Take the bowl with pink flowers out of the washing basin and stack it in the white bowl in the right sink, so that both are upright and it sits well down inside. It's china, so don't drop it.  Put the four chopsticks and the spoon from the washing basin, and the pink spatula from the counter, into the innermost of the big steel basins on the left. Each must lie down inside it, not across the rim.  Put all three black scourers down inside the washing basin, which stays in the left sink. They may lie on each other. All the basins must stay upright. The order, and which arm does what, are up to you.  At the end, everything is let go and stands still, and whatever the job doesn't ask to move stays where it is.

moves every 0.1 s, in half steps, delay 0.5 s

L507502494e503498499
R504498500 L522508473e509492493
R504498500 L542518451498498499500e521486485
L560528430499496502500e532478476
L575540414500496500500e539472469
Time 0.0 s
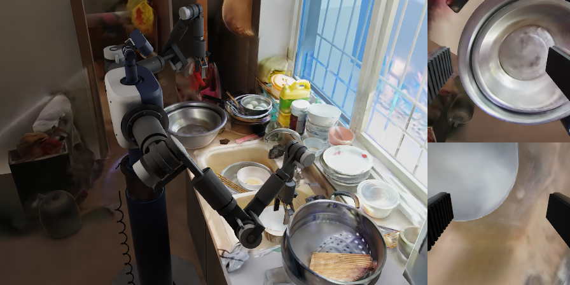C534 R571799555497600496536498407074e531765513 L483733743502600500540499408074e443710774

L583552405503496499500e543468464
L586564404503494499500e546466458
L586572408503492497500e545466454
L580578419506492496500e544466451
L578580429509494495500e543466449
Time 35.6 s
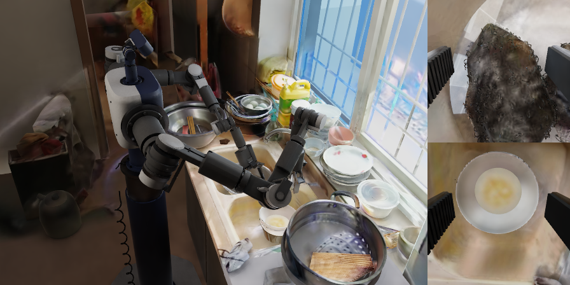C534 R581775574500600499538499407072e551731513 L557830644540589476423518439073e477716721

L521392522483498493500
L543388533475498492500
L560388538470498489500
L577398543466496488500
L585406540463496489500
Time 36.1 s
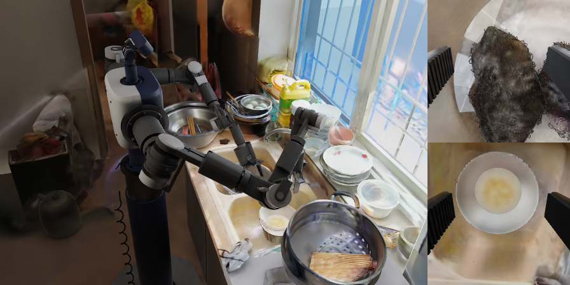C534 R581775574500600499538499407072e551731513 L556821645540588473423517439073e476713726

L582434526469496491500
L578458511473496493500
L556494486482496497500
L538522471491498501500
L516520477
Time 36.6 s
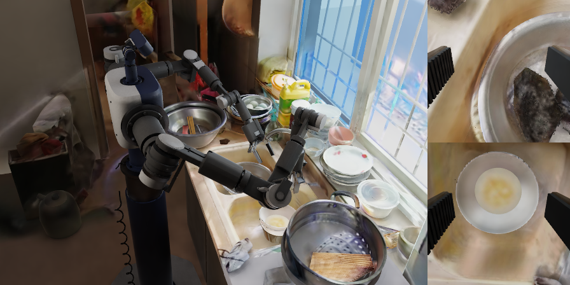C534 R581775574500600499538499407072e551731513 L571794653548573451424507436073e471709740

L506506492
L501500498
hold
hold
hold
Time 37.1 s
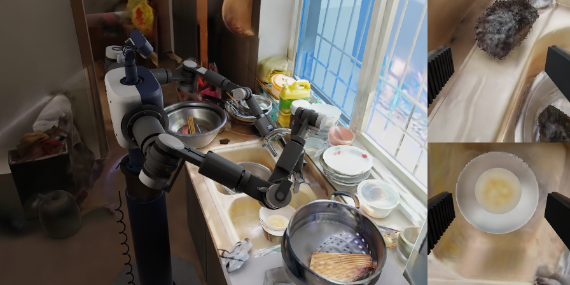C534 R581775574500600499538499407072e551731513 L585791652551565443425501434073e470719737

hold
L510512487
L518524473500502500500
L526538459
L531544452
L526540454
L519530465
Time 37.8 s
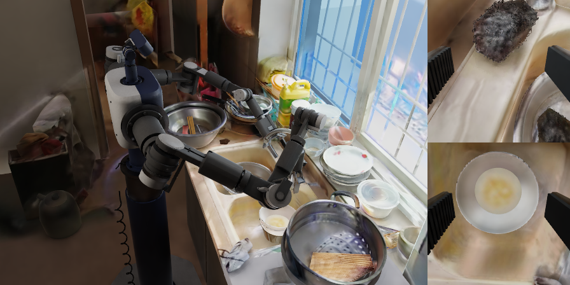C534 R581775574500600499538499407072e551731513 L586792651551565443425501434073e471721733

L513520475
L509514480
L505506489
L501502492
hold
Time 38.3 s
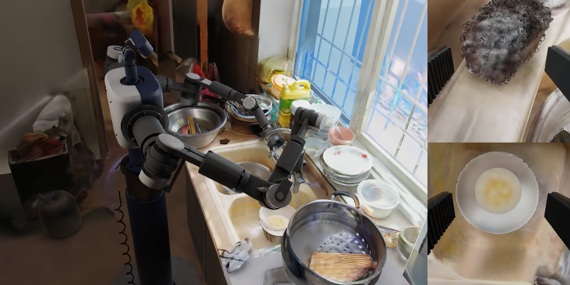C534 R581775574500600499538499407072e551731513 L592801644550565443424501435073e474727718

hold
hold
hold
L499498502500502500495
L499498502500502500495
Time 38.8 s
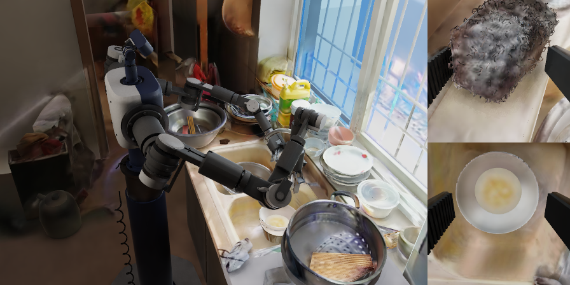C534 R581775574500600499538499407072e551731513 L594803640550565443424501435073e475729710

L500498500500500500495
L498498499500500500491
L499498502500500500491
L500498504500500500491
L499498502500500500491
L498500499500500500491
L500500500500500500491
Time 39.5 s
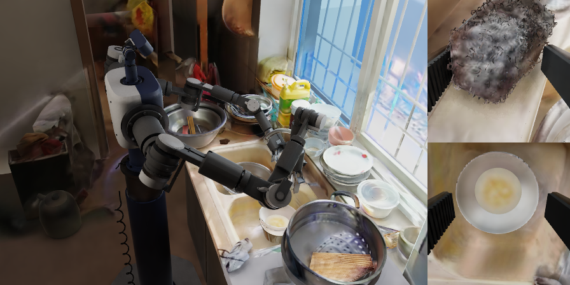C534 R581775574501600499538499407072e551731513 L594803640550564442424500435066e475729710

L500500500500500500495
L499498497500500500495
L495482507500500500495
L489464515500500500505
L464458524509516493500
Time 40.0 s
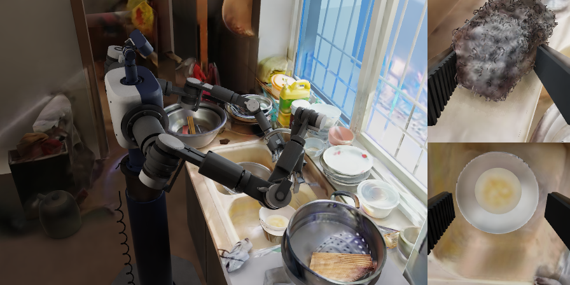C534 R581775574501600499538499407072e551731513 L593803640550564442424500435056e475729711

L438460528515532489500
L420482514521548485500
L411506495527560481500
L412532478531562483505
L415548469534562482500
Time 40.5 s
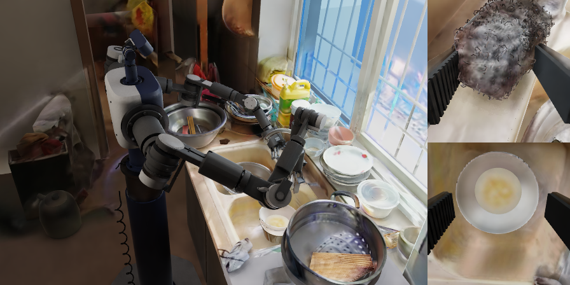C534 R581775574501600499538499407072e551731513 L589797641548565441421502439054e475726718

L417568461534562482500
L418584459534562482500
L440592466524544489500
L464592476513524495500
L482574486507510499500
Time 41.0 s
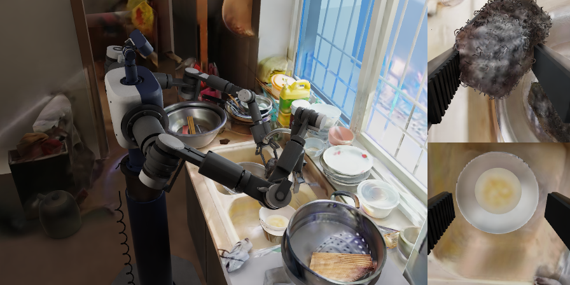C534 R581775574501600499538499407072e551731513 L569800641528574439404525486053e473724727

L492550492
L497522497
L498508499
hold
hold
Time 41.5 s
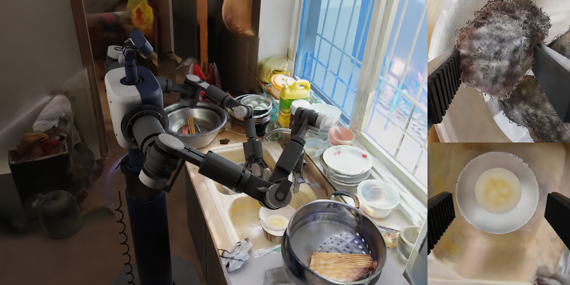C534 R581775574501600499538499407072e551731513 L554822633514584448411534531052e474729717

hold
hold
L500500500500500500518
L500500500500500500518
L500500500500500500515
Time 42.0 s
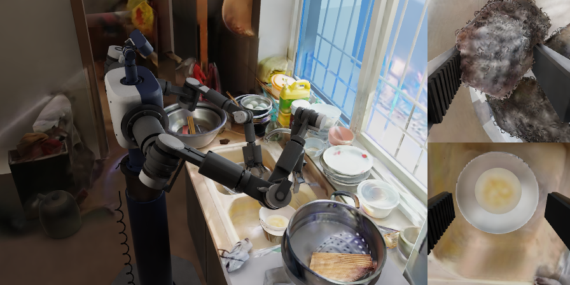C534 R581775574501600499538499407072e551731513 L554825633515585449411534531052e474732715

L500500500500500500505
hold
hold
hold
L498476506
L495454511
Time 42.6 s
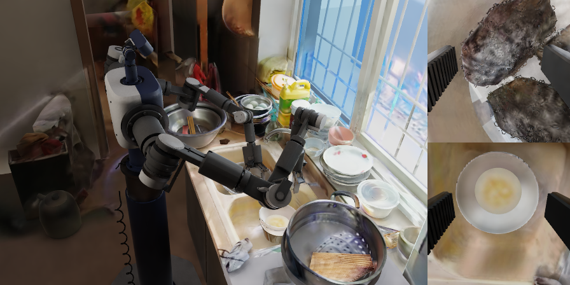C534 R581775574501600499538499407072e551731513 L554825633515585449411534531068e474732715

L487422531
L475400544
L468392556
L459392561
L452396562
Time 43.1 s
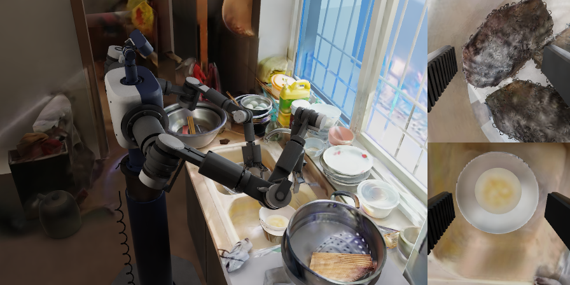C534 R581775574501600499538499407072e551731513 L553821634514585449411533531068e473729720

L451396564
L449402559
L451402560
L464424545
L477446534
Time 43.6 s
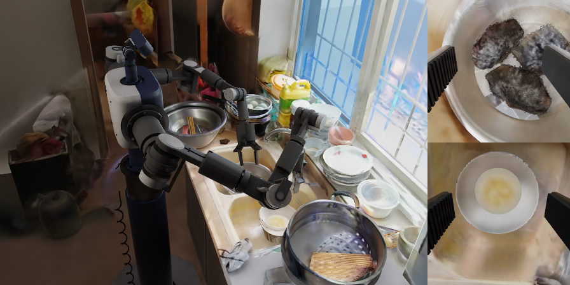C534 R581775574501600499538499407072e551731513 L543798644513585448411533531068e470717738

L488472519
L499490508
hold
hold
hold
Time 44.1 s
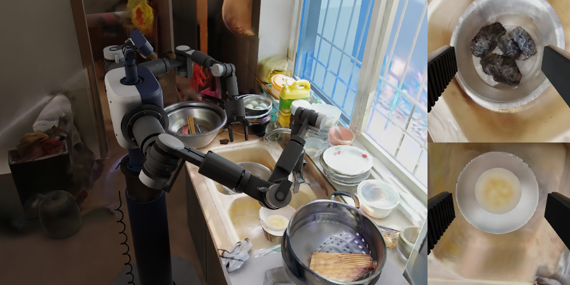C534 R581775574501600499538499407072e551731513 L532776657514585449411534531068e461705756

hold
hold
hold
hold
hold
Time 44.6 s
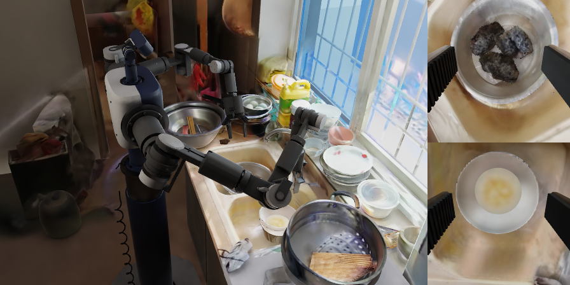C534 R581775574501600499538499407072e551731513 L531773659515585449411534531068e459704758

hold
hold
hold
hold
hold
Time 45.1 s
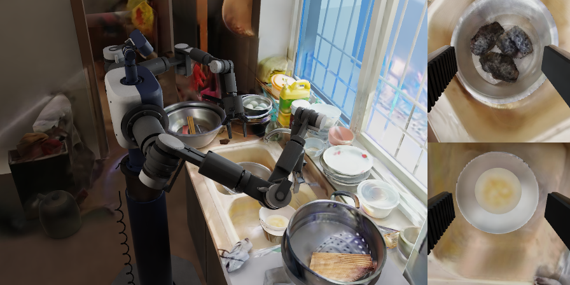C534 R581775574501600499538499407072e551731513 L531773659515585449411534531068e459704758

done
